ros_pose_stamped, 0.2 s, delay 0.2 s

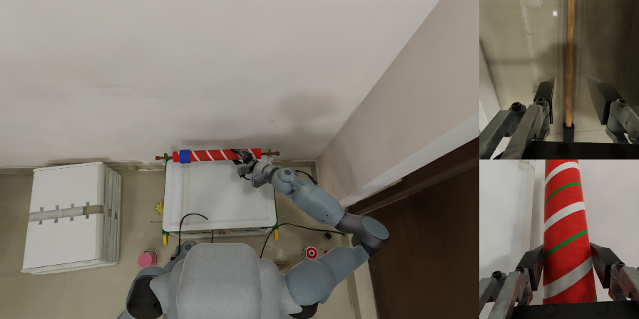R 548 -9 426, 57 69 -44, 59 4 81, 50. L 104 142 62, -6 -8 -99, -100 4 6, 34. Camera 65 -25 1568, 37 -1 -93, 0 -100 2
right_pose: {position: {x: 0.5479, y: -0.0091, z: 0.4261}, orientation: {x: 0.455, y: 0.718, z: 0.523, w: 0.065}}
right_gripper: {position: 0.0499}
left_pose: {position: {x: 0.1043, y: 0.1415, z: 0.0624}, orientation: {x: 0.692, y: -0.720, z: 0.008, w: 0.051}}
left_gripper: {position: 0.0342}

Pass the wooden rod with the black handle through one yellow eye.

right_pose: {position: {x: 0.5468, y: -0.0065, z: 0.4003}, orientation: {x: 0.456, y: 0.718, z: 0.523, w: 0.063}}
right_gripper: {position: 0.0087}
left_pose: {position: {x: 0.1005, y: 0.1348, z: 0.0212}, orientation: {x: 0.693, y: -0.719, z: 0.006, w: 0.053}}
left_gripper: {position: 0.0336}
